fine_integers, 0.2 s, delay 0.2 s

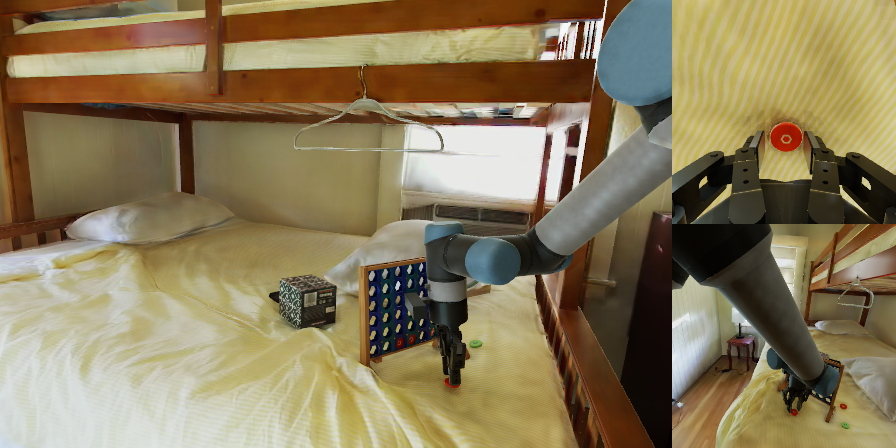R 547 -104 44, -14 -2 -99, 72 -69 -9, 36. Camera 187 589 484, 70 -69 -19, -69 -72 3
54652,-10390,4384,-28488,-12236,2161,3577

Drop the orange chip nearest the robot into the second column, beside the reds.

54697,-10475,3570,-28457,-12309,2177,3600
